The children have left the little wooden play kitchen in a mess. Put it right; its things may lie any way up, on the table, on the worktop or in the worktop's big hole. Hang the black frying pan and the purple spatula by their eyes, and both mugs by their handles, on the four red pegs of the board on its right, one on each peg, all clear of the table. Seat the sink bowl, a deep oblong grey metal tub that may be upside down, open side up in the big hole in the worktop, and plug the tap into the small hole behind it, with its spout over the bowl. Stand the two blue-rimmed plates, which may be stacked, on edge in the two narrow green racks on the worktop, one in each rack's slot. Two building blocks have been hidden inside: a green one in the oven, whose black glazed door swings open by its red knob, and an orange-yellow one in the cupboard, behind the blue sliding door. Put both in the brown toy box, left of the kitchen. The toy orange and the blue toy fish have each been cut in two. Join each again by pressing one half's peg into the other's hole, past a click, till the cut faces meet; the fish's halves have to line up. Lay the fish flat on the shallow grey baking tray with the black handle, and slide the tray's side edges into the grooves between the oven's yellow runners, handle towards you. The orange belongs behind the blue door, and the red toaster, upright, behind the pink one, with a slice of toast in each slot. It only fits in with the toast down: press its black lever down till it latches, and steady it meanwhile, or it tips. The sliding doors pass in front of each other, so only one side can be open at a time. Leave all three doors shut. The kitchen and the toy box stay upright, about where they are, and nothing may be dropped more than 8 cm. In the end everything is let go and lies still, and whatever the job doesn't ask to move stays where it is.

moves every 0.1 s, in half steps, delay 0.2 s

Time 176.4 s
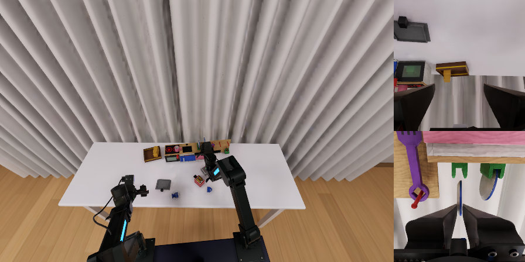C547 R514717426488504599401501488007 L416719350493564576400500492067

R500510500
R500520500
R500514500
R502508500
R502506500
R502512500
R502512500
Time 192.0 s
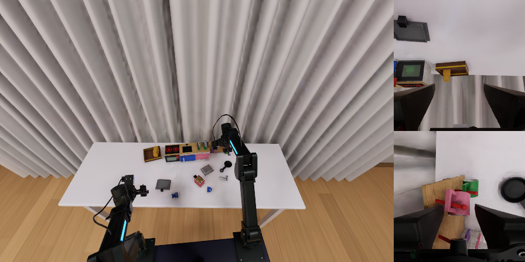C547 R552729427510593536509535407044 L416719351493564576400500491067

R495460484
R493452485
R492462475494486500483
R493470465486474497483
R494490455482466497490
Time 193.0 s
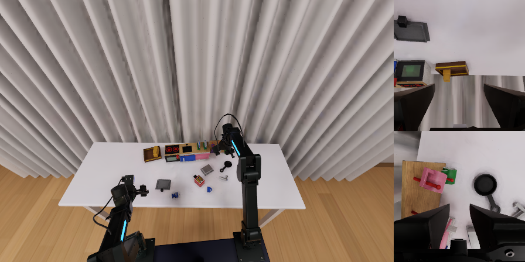C547 R550726413504597522534519408028 L416719351493564576400500491067

R496538476490476499500
R498534480492478499500
R500538480492478499500
R498538478490480499500
R499530482492484499500
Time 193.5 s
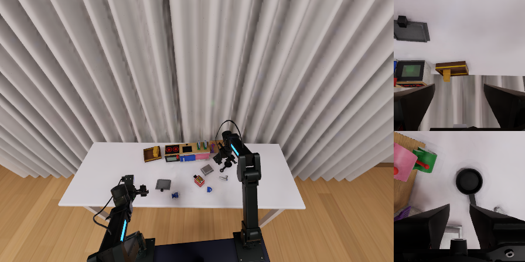C547 R550736406502599513552510415028 L416719351493564576400500491067

R499522488492484499500
R497520490494486500500
R499516490494488500500
R499514490494488500500
R499514492494490500500
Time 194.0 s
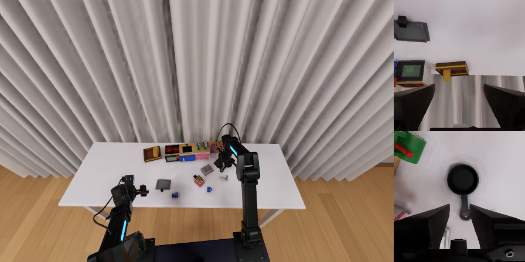C547 R550744402502600506563504423028 L416719351493564576400500491067

R499514490494490500500
R497512490494490500500
R497508492494492500500
R498504494496496500500
R498498494
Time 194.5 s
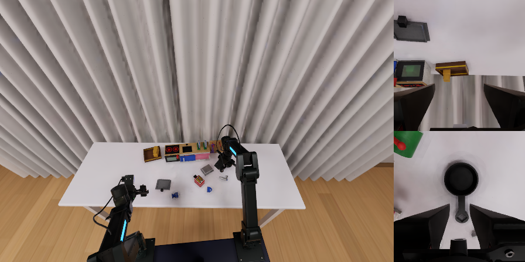C547 R550747401502600503568501427028 L416719351493564576400500491067

R498498496
R498498496
R498498496
R498498496
R498498498
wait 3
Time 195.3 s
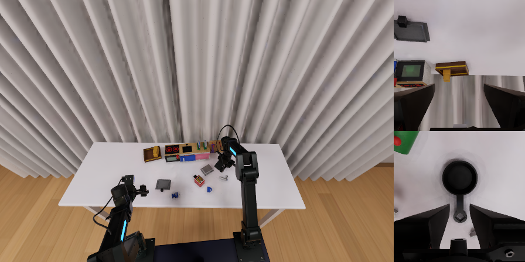C547 R550748400502600502569500428028 L416719351493564576400500491067

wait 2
R500512500
R500524502
R500536502
R500540500
R500532500
R500522502
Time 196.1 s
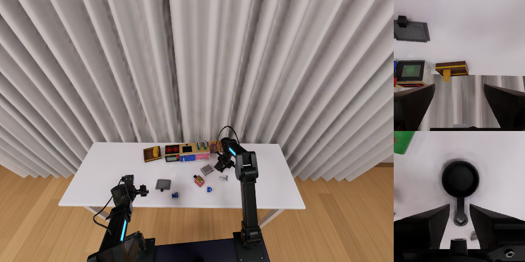C547 R549751400502600502569500428028 L416719351493564576400500491067

R500512502500498500490
R500508500500498500490
R500506500500500500494
R500506500
R500506500
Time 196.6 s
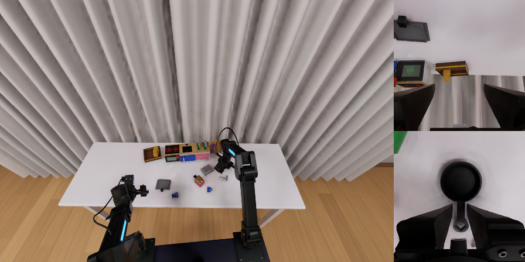C547 R549754400502600502570500428019 L416719351493564576400500491067

R500506500
R500504498500500500481
R500502498500500500481
R500500500500500500489
R500500500500500500489
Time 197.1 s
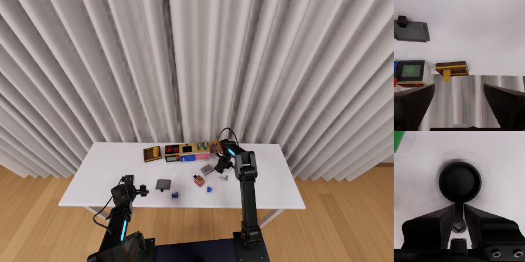C547 R549755400502600502570500428012 L416719351493564576400500491067

R500500500500500500489
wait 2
R500482500
R500464500
R500450500
R500446500
R500468498
R500486498
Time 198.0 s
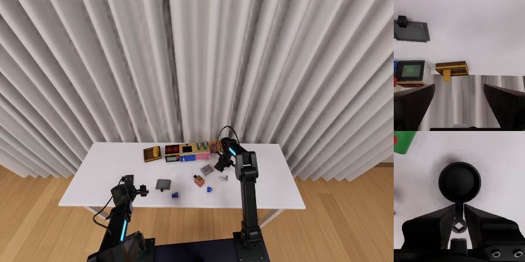C547 R549749400502600502570500428012 L416719351493564576400500491067

R500496498
R500496500
R500496500
R500496500
hold
hold
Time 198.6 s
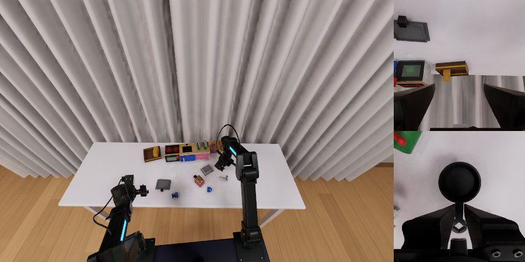C547 R549746400502600502570500428012 L416719351493564576400500491067

hold
R500494504508514503490
R497492508515526507490
R495490516521534510490
R497492518523536512490
R499492518523538514490
R498490520523538516490
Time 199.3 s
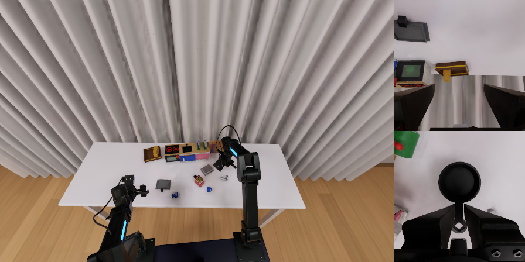C547 R549745400500600508561507421011 L416719351493564576400500491067

R496488522523536516490
R496488522521536518490
R496488520520536520490
R496488520522536520490
R496486522522534520490
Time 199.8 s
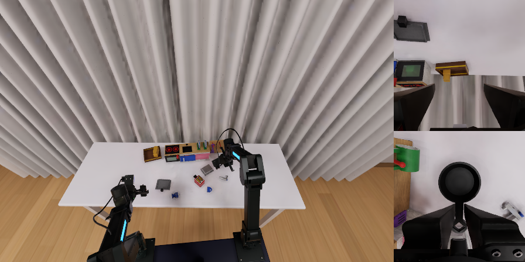C547 R548743402494597524536525410011 L416719351493564576400500491067

R496486524522534522490
R496484524522534524490
R498484522522534526490
R496484524522534526490
R496482524522532528490
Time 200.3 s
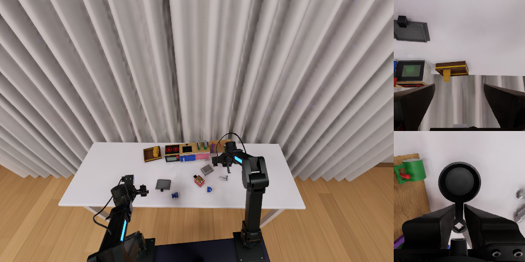C547 R547741404488590541504542409011 L416719351493564576400500491067

R496480524522532528490
R496480524522530530490
R498480524522530530490
R498480524522528532490
R496476524522528532490
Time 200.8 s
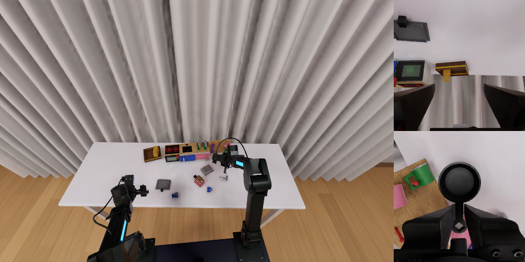C547 R545740407482581556473551418011 L416719351493564576400500491067

R496476524521528534490
R496476524521526534490
R498474524521524536490
R498474524521524536490
R498478522521524536490
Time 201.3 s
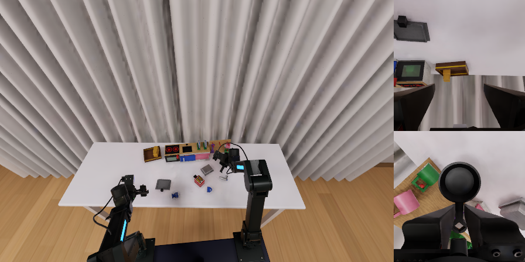C547 R544737409477569569446550432011 L416719351493564576400500491067

R498478522521522538490
R498476522521520538490
R498474522519518538490
R498474520519516540490
R499474518519516540490
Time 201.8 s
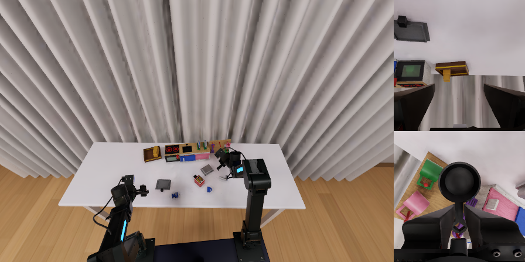C547 R543735412473555579425540447011 L416719351493564576400500491067

R501474518519516540490
R501472518519514542490
R501472516519512542490
R499474516519510542490
R499472516519508542490
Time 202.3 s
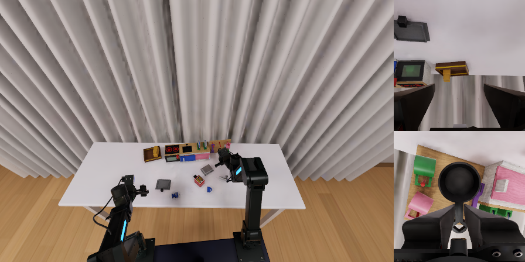C547 R541732415469538587411520460011 L416719351493564576400500491067

R503476510514506527490
R506478506511504513490
R508484505508504503490
R506490502506502500490
R506492502
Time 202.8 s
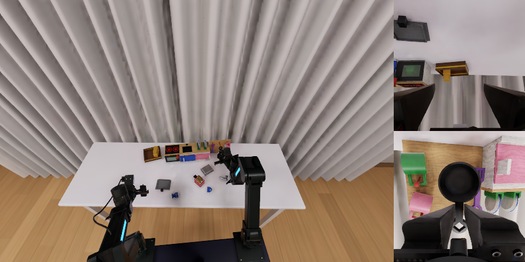C547 R540730417466523591406500465011 L416719351493564576400500491067

R506492502
R506494502
R504496500
hold
hold
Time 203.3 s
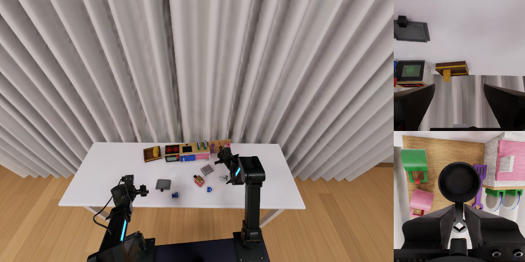C547 R541729417466521592406501465011 L416719351493564576400500491067

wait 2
R502502504
R501506508
R499506514
R499506518
R496506520
